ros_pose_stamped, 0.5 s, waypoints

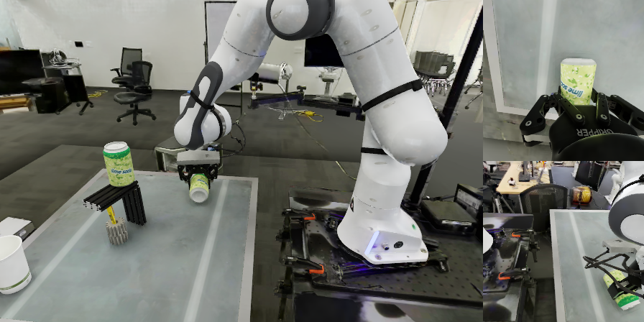R 523 -208 27, 0 0 -100, 98 20 0, 67. Camera 287 593 573, 9 -88 -47, -99 -11 1
pose: {position: {x: 0.5230, y: -0.2080, z: 0.0270}, orientation: {x: -0.632, y: -0.775, z: 0.000, w: 0.003}}
gripper: {position: 0.0668}

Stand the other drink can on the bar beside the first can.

pose: {position: {x: 0.5455, y: -0.1739, z: 0.2146}, orientation: {x: -0.618, y: -0.761, z: 0.116, w: -0.160}}
gripper: {position: 0.0263}
